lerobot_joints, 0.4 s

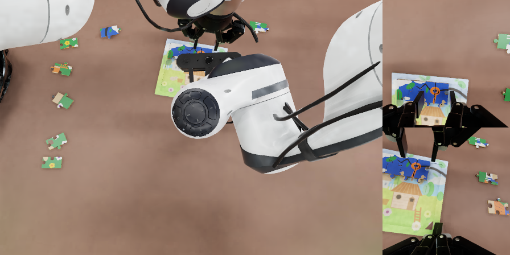R joints 48 29 8 -123 -59 144 107, 361 -87 19, 44 -15 -88, -1 -99 16, 0. L joints -51 56 -3 -65 8 119 -51, 484 -54 49, 4 8 -100, -9 -99 -8, 43. Camera -4 -24 866, 33 0 -94, 3 -100 1
{"right_j1.pos": 48.4, "right_j2.pos": 28.9, "right_j3.pos": 8.0, "right_j4.pos": -123.1, "right_j5.pos": -59.3, "right_j6.pos": 144.2, "right_j7.pos": 106.5, "right_grip.pos": 0, "left_j1.pos": -50.8, "left_j2.pos": 56.3, "left_j3.pos": -3.1, "left_j4.pos": -65.1, "left_j5.pos": 7.9, "left_j6.pos": 118.7, "left_j7.pos": -51.4, "left_grip.pos": 47}

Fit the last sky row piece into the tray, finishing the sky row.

{"right_j1.pos": 48.4, "right_j2.pos": 28.9, "right_j3.pos": 8.0, "right_j4.pos": -123.1, "right_j5.pos": -59.3, "right_j6.pos": 144.2, "right_j7.pos": 106.5, "right_grip.pos": 0, "left_j1.pos": -49.5, "left_j2.pos": 50.8, "left_j3.pos": -1.1, "left_j4.pos": -73.8, "left_j5.pos": 4.0, "left_j6.pos": 120.5, "left_j7.pos": -63.1, "left_grip.pos": 48}
